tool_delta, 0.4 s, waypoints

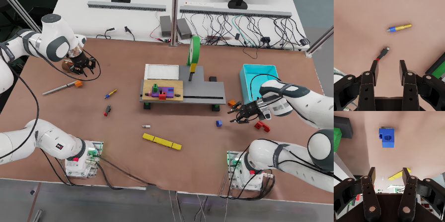R 401 962 388, -69 72 -9, 14 1 -99, 52. L -444 794 590, 0 100 0, 85 0 53, 35. Camera 1113, 1 91 41, 100 -1 0

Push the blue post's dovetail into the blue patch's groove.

R510495504501499502499 L500500500500500500499
